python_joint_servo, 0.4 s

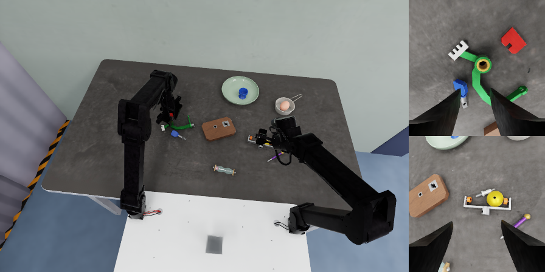R joints 25 67 49 -34 4 31, 295 -188 125, 53 18 -83, -8 -96 -27, 70. L joints -7 122 106 -75 7 -72, 399 226 62, -10 -10 -99, 90 -43 -5, 40. Camera -181 40 911, 52 3 -86, 9 -100 1
right.servo_j([0.433, 1.178, 0.850, -0.597, 0.061, 0.540])
right.gripper.move(0.070)
left.servo_j([-0.123, 2.136, 1.846, -1.312, 0.122, -1.260])
left.gripper.move(0.040)

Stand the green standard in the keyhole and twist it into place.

right.servo_j([0.432, 1.177, 0.850, -0.596, 0.060, 0.540])
left.servo_j([-0.126, 2.141, 1.798, -1.258, 0.123, -1.263])
left.gripper.move(0.020)
